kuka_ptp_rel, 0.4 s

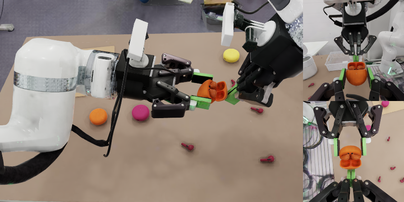R joints 31 -29 4 -140 31 127 -64, 347 -75 247, 4 49 -87, 100 -10 -1, 3. L joints -34 -14 4 -143 -99 114 131, 352 -27 256, -10 -99 -13, -99 10 1, 49. Camera -12 18 694, 61 10 -78, 7 -99 -8

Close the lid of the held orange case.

R: PTP_REL {A1 -0.12, A2 -0.33, A3 -0.07, A4 1.53, A5 -0.62, A6 -1.70, A7 0.97}
R: GRIP(3.9)
L: PTP_REL {A1 -0.09, A2 -0.01, A3 0.09, A4 0.00, A5 0.01, A6 0.02, A7 0.01}
L: GRIP(9.0)
